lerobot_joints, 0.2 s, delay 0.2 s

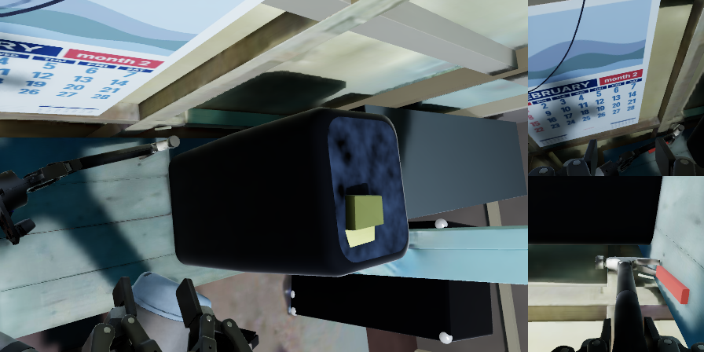R joints -37 -134 -88 -130 30 261, 572 -57 92, 39 -92 -7, -6 5 -100, 32. L joints -86 -63 -74 -85 80 9, 375 52 708, 73 -13 -67, -18 -98 -1, 54. Camera 429 209 1044, 10 -64 -76, -7 -76 64
{"right_j1.pos": -36.7, "right_j2.pos": -134.2, "right_j3.pos": -88.1, "right_j4.pos": -130.0, "right_j5.pos": 30.1, "right_j6.pos": 260.9, "right_grip.pos": 36, "left_j1.pos": -85.8, "left_j2.pos": -63.4, "left_j3.pos": -74.3, "left_j4.pos": -85.1, "left_j5.pos": 79.6, "left_j6.pos": 9.4, "left_grip.pos": 62}

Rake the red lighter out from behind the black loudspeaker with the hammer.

{"right_j1.pos": -37.8, "right_j2.pos": -132.9, "right_j3.pos": -86.3, "right_j4.pos": -128.9, "right_j5.pos": 34.2, "right_j6.pos": 256.6, "right_grip.pos": 0, "left_j1.pos": -85.8, "left_j2.pos": -63.4, "left_j3.pos": -74.3, "left_j4.pos": -85.1, "left_j5.pos": 79.6, "left_j6.pos": 9.4, "left_grip.pos": 62}
